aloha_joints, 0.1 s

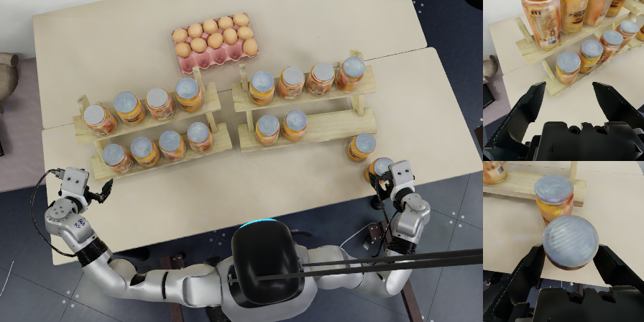R joints 14 -48 -46 -1 26 38 52, 215 -378 61, 78 15 -61, 18 -98 -1, 64. L joints -33 78 13 29 -24 37 -72, 302 361 172, 69 -38 -62, -48 -88 1, 74. Camera 12 48 1270, 24 -4 -97, -17 -99 0
[-0.580, 1.369, 0.225, 0.511, -0.417, 0.644, -1.260, 0.90, 0.248, -0.835, -0.796, -0.025, 0.450, 0.660, 0.907, 0.78]

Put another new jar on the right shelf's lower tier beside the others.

[-0.580, 1.369, 0.225, 0.511, -0.417, 0.644, -1.260, 0.91, 0.252, -0.856, -0.823, -0.058, 0.470, 0.713, 0.909, 0.27]
